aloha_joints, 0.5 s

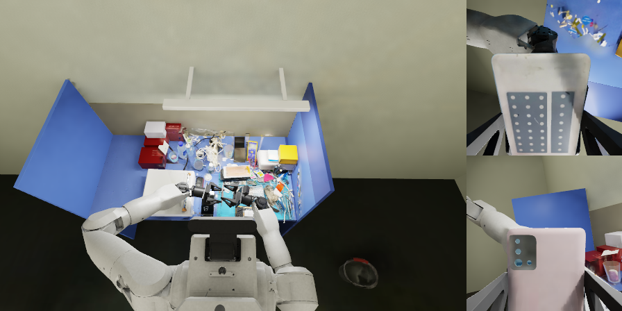R joints 8 -14 16 101 -33 1 63, 434 23 233, 19 92 34, 98 -13 -18, 71. L joints 48 54 -88 -95 -114 21 -53, 429 42 189, -15 -99 0, 98 -15 -16, 71. Camera 18 -21 1404, 48 0 -88, 2 -100 1
[0.841, 0.945, -1.535, -1.666, -1.985, 0.374, -0.922, 0.78, 0.144, -0.236, 0.274, 1.766, -0.575, 0.013, 1.092, 0.78]

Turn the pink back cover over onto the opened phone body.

[0.843, 0.943, -1.536, -1.664, -1.985, 0.373, -0.925, 1.00, 0.144, -0.236, 0.274, 1.766, -0.575, 0.014, 1.095, 0.73]
